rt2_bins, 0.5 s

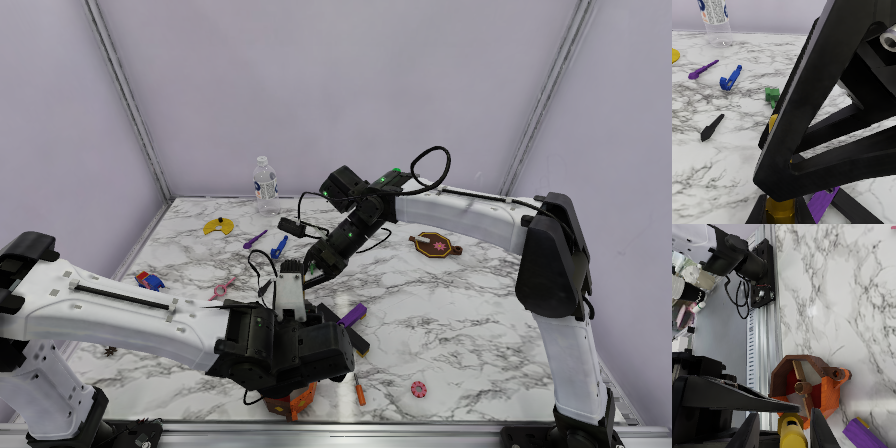R 210 59 197, -42 70 -58, 77 -7 -64, 26. L 184 60 165, 90 -8 -43, -5 -100 7, 17. Camera -174 1 659, 77 -1 -64, 0 -100 1

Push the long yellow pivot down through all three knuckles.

0 128 128 128 128 128 128 185 128 128 128 128 128 128 249
